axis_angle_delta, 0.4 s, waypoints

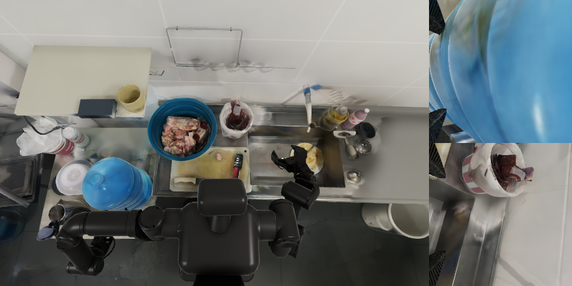R 375 -327 369, 78 23 -58, 29 -96 1, 95. L 62 555 208, 73 5 -68, 8 -100 0, 95. Camera 41 12 1506, 29 1 -96, 1 -100 0

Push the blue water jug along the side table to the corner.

left position: 3.6 0.3 0.6; rotation: 0.02 -0.99 0.15 4.9
